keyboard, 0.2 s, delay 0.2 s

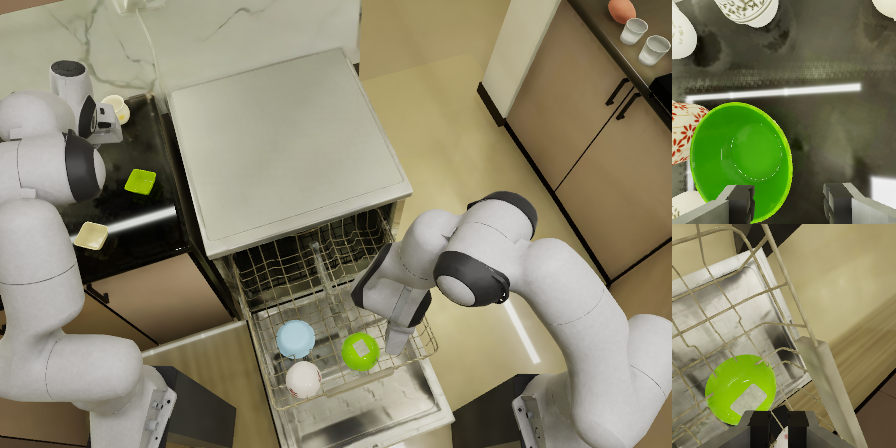R 133 1372 349, -23 88 -41, -13 -44 -89, 9. L -689 1112 787, -30 95 -11, 90 31 30, 40. Camera 1207, -1 89 45, 100 1 0

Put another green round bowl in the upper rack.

R> z3 L> f2 x1
